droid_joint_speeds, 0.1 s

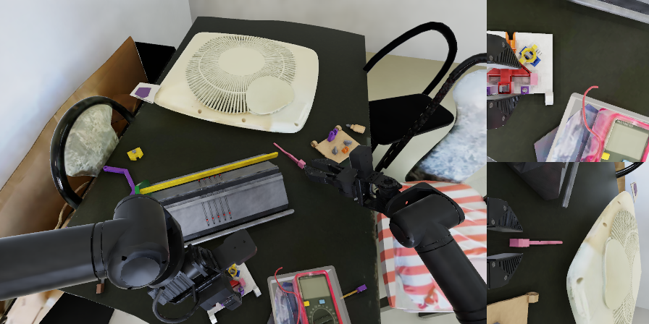R joints -10 -32 9 -103 -22 38 23, 594 -198 38, 72 48 -50, 56 -83 2, 29. L joints -102 53 -109 -134 111 60 25, 273 90 58, 7 -24 -97, -93 -36 2, 33. Camera 142 78 750, 57 -8 -82, -13 -99 0

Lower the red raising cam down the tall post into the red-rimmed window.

[0.00, 0.00, 0.00, 0.00, 0.00, 0.00, 0.00, 0.73, 0.05, 0.02, -0.02, -0.01, -0.08, -0.03, -0.02, 1.00]
